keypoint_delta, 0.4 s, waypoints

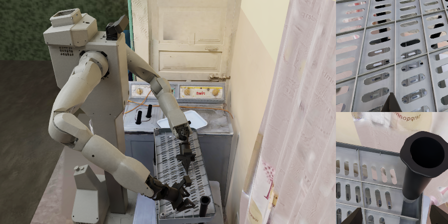R 97 1098 914, 77 60 21, 27 -2 -96, 63. L 99 1172 1156, 6 57 -82, -100 -1 -8, 0. Camera 1704, 0 56 83, 100 0 0

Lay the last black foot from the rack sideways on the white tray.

R507495492499497506501501497 L500509505499503502499503502
